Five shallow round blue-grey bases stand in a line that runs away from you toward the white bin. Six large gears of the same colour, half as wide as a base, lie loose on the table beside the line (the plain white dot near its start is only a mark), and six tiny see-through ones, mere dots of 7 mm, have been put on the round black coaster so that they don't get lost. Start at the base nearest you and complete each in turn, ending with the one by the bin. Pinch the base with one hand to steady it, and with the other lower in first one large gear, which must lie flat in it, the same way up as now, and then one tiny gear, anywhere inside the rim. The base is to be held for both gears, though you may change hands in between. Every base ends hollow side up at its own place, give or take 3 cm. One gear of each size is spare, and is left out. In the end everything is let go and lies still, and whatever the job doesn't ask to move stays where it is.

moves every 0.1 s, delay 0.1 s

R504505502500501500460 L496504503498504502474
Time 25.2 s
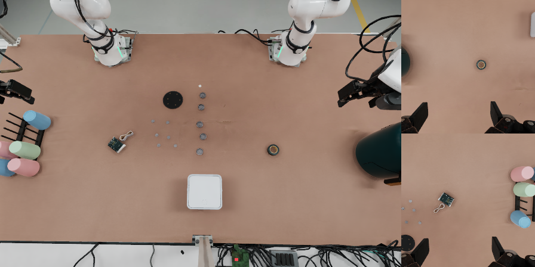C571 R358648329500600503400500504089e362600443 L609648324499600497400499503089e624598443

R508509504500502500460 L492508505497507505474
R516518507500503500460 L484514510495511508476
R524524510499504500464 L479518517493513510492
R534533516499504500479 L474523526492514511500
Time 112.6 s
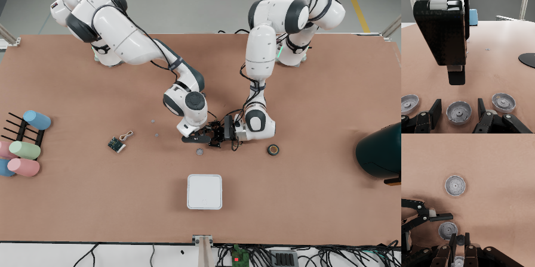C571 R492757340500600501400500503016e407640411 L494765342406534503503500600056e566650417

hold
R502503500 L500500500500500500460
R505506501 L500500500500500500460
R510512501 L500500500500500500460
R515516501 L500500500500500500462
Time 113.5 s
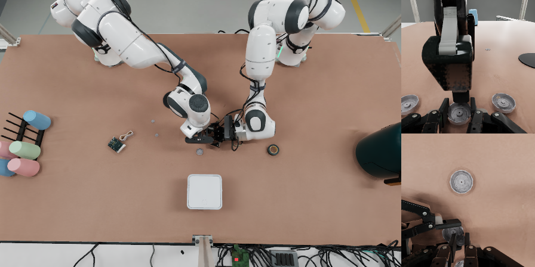C571 R495763341500600502400500503016e410645410 L494765342406534503503500600035e566650417

R510506496 Le497502503
R506502496 Le497502503
R504500497
R503499498
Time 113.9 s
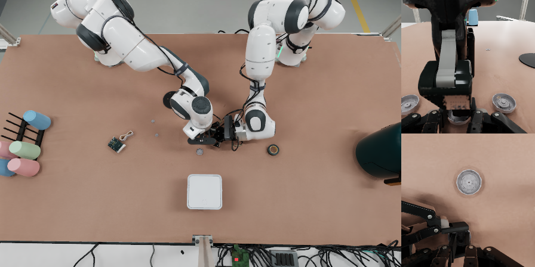C571 R498765341501600502400501503016e411648409 L494765341406534503503500600035e565650417

R502500499
R502500499
R502500499
R502500499
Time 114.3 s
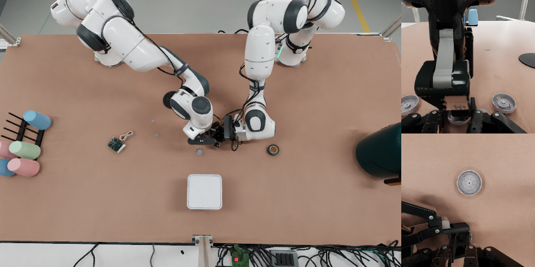C571 R498765341501600502400501503016e411648409 L494765341406534503503500600035e565650417

R502500499
R502500499
hold
hold
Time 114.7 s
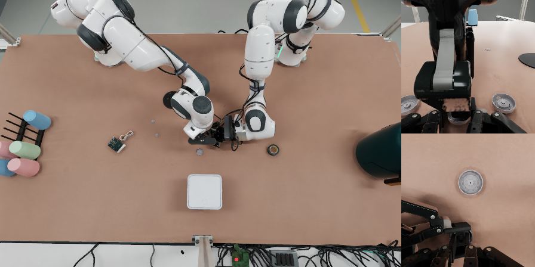C571 R498765341500600501400500503016e412648409 L494765342406534503504500600035e565650417

hold
hold
R499500499500501500514
R499500500500501500507
